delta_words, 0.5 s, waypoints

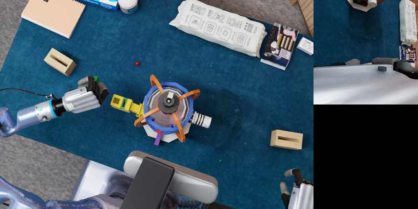R 373 1079 -40, -35 76 55, 29 -47 83, 20, tips -23 86 132, -28 124 131, -29 84 76, -47 87 73, -63 88 64. L -194 1151 261, 31 75 58, 94 -32 -9, 14, tips 32 89 131, 37 123 129, 36 85 76, 53 87 71, 71 91 66. Camera 1363, 0 99 17, 100 0 0

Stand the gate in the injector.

R right 0 tipaway 0 open 6t500500500i500500500 L right 59 up 57 near 17 tipaway 25 cw 10 tipleft 2 close 14t500500500i500500500
